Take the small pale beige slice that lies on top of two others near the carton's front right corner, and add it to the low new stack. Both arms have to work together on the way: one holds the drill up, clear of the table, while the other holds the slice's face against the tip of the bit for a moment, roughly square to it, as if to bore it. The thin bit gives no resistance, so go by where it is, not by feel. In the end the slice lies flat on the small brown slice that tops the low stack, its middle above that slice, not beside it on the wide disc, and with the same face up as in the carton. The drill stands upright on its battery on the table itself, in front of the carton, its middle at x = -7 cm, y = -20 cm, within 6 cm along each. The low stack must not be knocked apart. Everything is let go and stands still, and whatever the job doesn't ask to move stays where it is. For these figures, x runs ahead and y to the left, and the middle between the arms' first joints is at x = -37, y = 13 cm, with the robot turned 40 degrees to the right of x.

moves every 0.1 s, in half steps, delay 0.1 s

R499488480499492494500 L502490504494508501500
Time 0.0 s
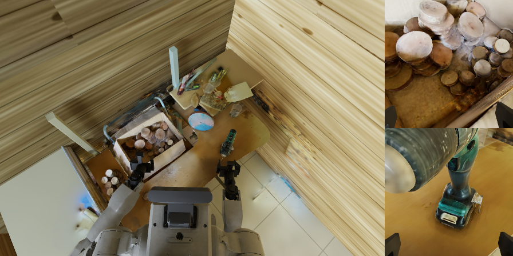C565 R555806340503539592600500497089e548792180 L430808344501564577600499499089e375782209

R501474458496484488500 L502478511491514503500
R502466439495478482500 L502464518488522504493
R508464433494476480500 L498454528489524505493e425456577
R505474446495480482500 L496462524492518504500e420446574
R506470458496478481500 L496460524488524507495e421440584
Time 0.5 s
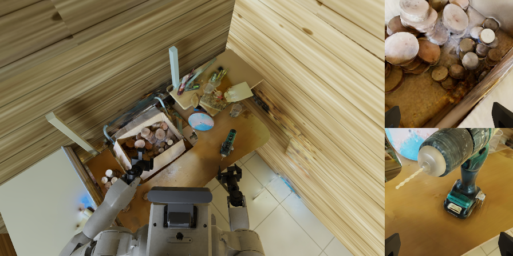C565 R554798327489542590598489517089e564784172 L433803345514574566598499480081e367777220

R503462466495472478500 L498452525485530509495
R505454484493470474500 L511456548481524507490
R509450501494470472500 L525466567479518503493e451434654
R504470505498480484500 L525484550481512500500e452430631
R505472511500484486500 L527492564480504501494e473448635
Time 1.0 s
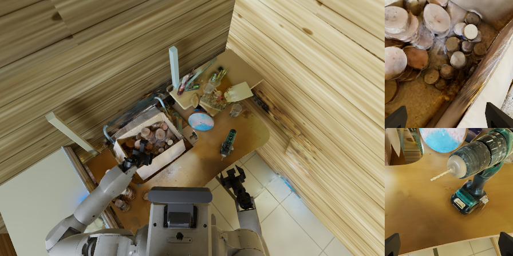C565 R554790324477548584589476538089e583778171 L439799349523581554594496466071e358769237

R503472509497482486500 L527498583480496501494e498466640
R504466512497480483500e567488540 L538506595479490498500e522488644
R511458517500480481500e571486545 L554518600477488495495e544504644
R505462515499478483500 L562526606476484493495e562514646
R504466512499480483500 L568528612476480493500e572518646
